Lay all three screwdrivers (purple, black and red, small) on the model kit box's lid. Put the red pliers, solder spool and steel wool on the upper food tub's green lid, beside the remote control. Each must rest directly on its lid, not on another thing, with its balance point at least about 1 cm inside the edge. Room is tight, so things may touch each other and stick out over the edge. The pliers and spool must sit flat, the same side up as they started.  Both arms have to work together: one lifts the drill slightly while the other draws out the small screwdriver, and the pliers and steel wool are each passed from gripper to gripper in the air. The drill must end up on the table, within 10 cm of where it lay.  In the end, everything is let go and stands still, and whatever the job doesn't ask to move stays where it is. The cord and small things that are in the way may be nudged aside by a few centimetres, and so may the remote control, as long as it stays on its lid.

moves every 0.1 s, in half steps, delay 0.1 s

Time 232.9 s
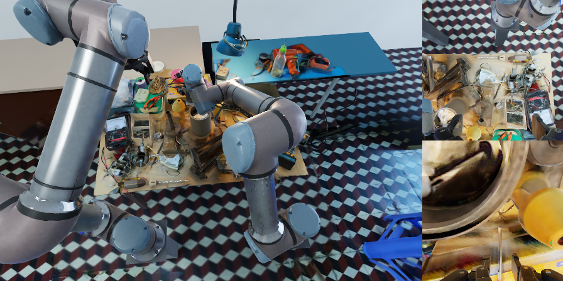C560 R469717447488589544401486500030 L436624373500600500400500491088

R528356408
R524386419
R532396400
R536398389
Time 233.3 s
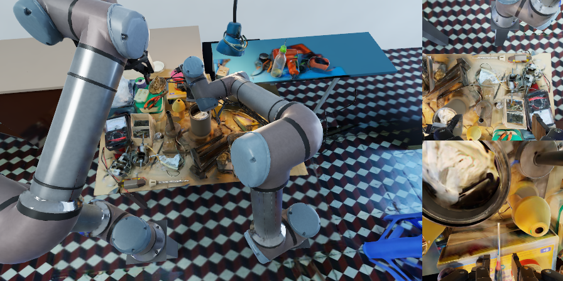C560 R472703440488589544401486501030 L436624373500600500400500491088

R541390373
R533412396
R536408389
R526434419
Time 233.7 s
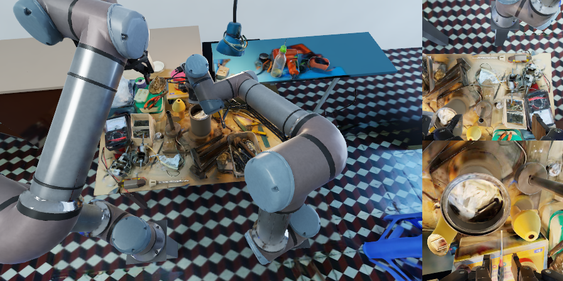C560 R476691427488589544401486501030 L436624373500600500400500491088

R518452442
R510472465
R505486481
R502492490
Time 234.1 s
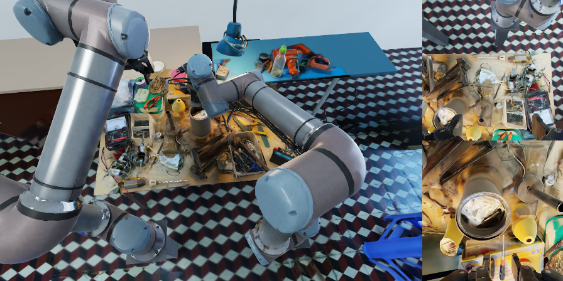C560 R479684417488589544401486501030 L436624373500600500400500491088

R501496494
R501498496
hold
hold
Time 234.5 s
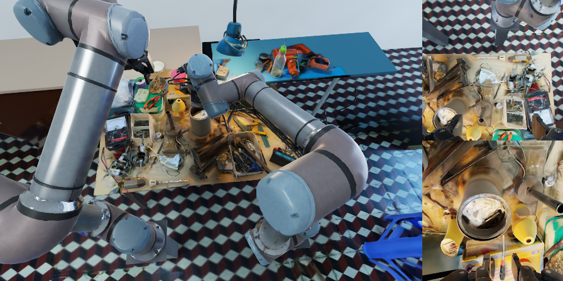C560 R479683417488589544401486501030 L436624373500600500400500491088

hold
hold
hold
hold
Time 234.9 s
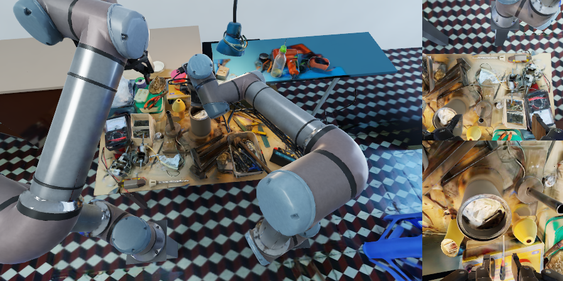C560 R479683417488589544401486501030 L436624373500600500400500491088

hold
hold
hold
hold
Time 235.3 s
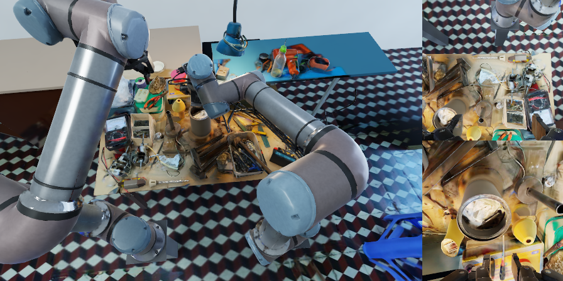C560 R479683416488589544401486501030 L436624373500600500400500491088

hold
hold
hold
hold
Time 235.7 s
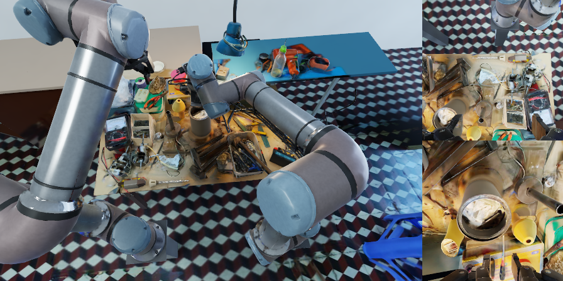C560 R479683416488589544401486501030 L436624373500600500400500491088

done
